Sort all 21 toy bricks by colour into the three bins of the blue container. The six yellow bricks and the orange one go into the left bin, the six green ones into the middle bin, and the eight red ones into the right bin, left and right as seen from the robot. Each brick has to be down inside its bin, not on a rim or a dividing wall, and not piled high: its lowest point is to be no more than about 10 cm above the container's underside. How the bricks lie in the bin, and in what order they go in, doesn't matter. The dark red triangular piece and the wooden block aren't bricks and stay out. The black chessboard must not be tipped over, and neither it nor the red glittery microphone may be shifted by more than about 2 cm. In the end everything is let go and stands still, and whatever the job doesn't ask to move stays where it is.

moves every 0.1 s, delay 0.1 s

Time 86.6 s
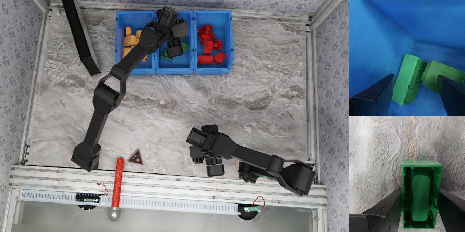C578 R534807273498600500488500599029 L503796397535578552525546415044

R501496500 L500485484500502500500
R502491500 L500478477
R499472504500501501490 L498477464500504501500
R497457509501503502490 L496479454500505501500
R487457531502509505490 L489484446500505500500
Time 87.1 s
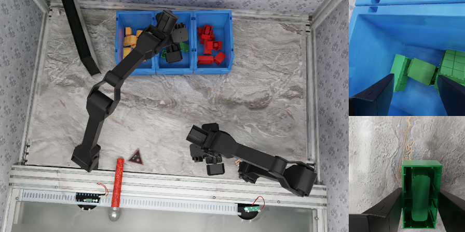C578 R534803274498600499489500599029 L503788388536578551522546414044

R480465550503513507490 L483484444500504500500
R475477564506511509490 L472489444498502501500
R473486566507508509490 L464491445497501503500
R472493568508504510490 L453495450494499506508
R472494568510501510490 L446497453492498507508
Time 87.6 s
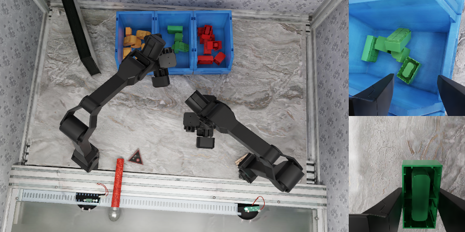C578 R525788298487599507506493600029 L493780360538579547516545412044

R472494568511499509490 L440501458490495508500
R472494568511497508490 L437503462488493509500
R473495568511497508490 L437503463488490508500
R473495568511496507490 L437503463489489507500
R473496568510497505490 L445503468491489505500
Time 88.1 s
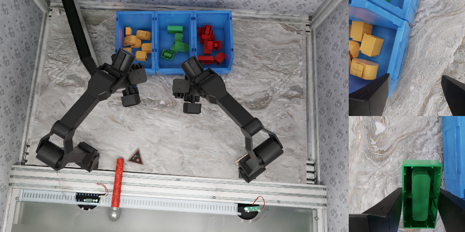C578 R510786336470592525506475597029 L460779337521592534522530407052

R474498568509498504490 L453503473493490504500
R478506564505501502490 L470501482496493502500
R481512560502502501490 L481501489498495501500
R489521542500503500490 L492501495
R496527525 L498501498
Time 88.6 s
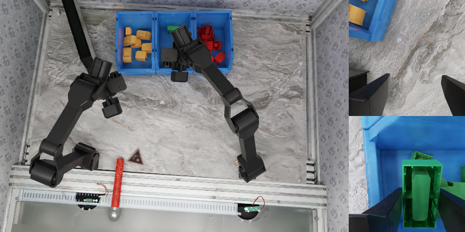C578 R499789367466588534507466594029 L442779328512595529534523409052

R499523512
R500514508
R500505504
hold
hold
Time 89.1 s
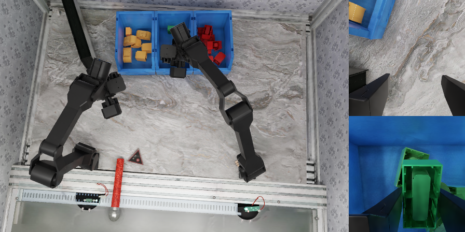C578 R498797372467588534509467594029 L442779327512595529534523409052

hold
R499502500500501500517
R499502501501501501517
R500502501500501500516
hold
R501495498
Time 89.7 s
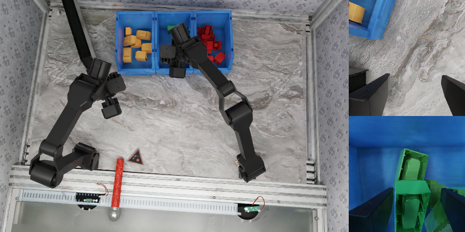C578 R498798373467588535509467594045 L442779327512595529534523409052

R501490495500499500500
R501478486
R501470477500498500500
R512472461500498500508
R524479450500498500508
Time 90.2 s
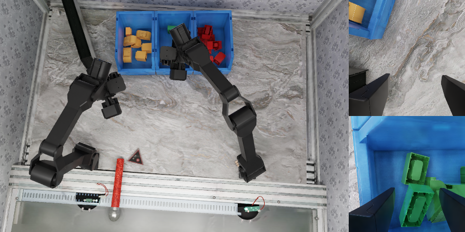C578 R499788365466588534508467594046 L442779327512595529534523409052

R538486447499502499500
R546489450497505497500
R555493454496509495500
R559495456495512495500
R559495458494515495500
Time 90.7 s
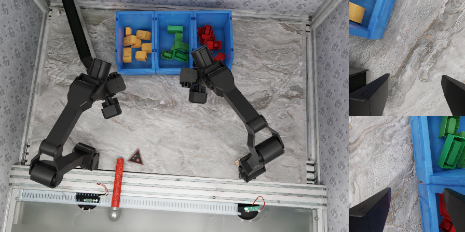C578 R520781341473590533513470594052 L442779327512595529534523409052

R560496459493517495500
R555497462494516495500
R551498465496516496500
R535497476498511498500
R523498485499508499500
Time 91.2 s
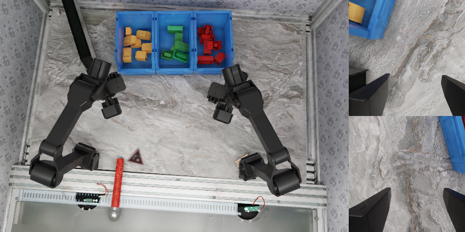C578 R547779322488595530536476590052 L442779327512595529534523409052

R509499493500503500500
R503500498
hold
hold
hold
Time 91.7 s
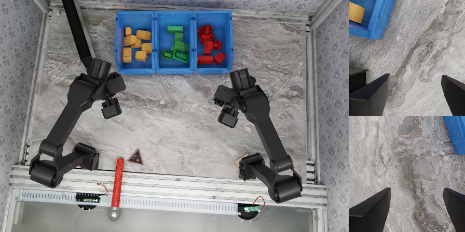C578 R551778319490595530541477588052 L442779327512595529534523409052

hold
hold
hold
hold
hold
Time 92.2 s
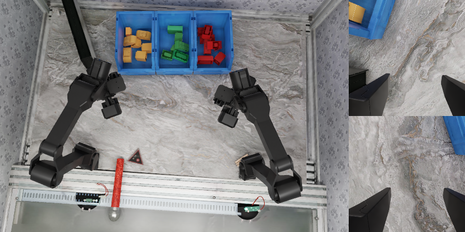C578 R551778319490595530541476588052 L442779327512595529534523409052

hold
hold
hold
hold
hold
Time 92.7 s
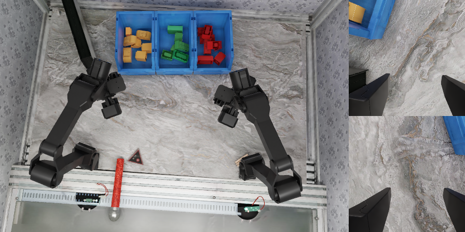C578 R551778319490595530541476588052 L442779327512595529534523409052

done
